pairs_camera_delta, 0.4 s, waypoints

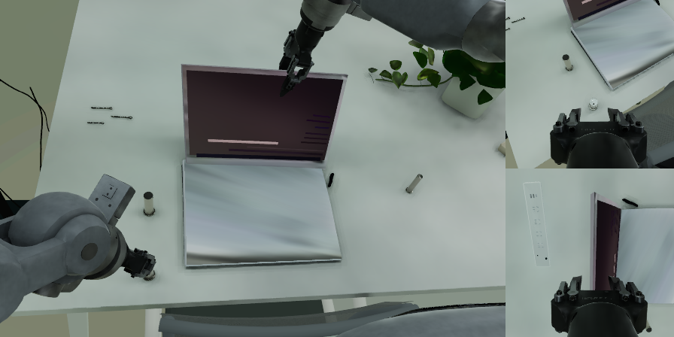R 63 -181 942, -31 52 79, 6 84 -53, 50. L -199 152 752, 3 26 97, 90 41 -14, 51. Camera 847, 15 -59 -79

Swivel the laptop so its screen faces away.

R: position x=-9 y=+19 z=+17 rotation rx=-1.7 ry=-0.2 rz=-0.3 grip=-10 | L: position x=+0 y=+1 z=+1 rotation rx=+0.0 ry=+0.1 rz=-0.1 grip=+1
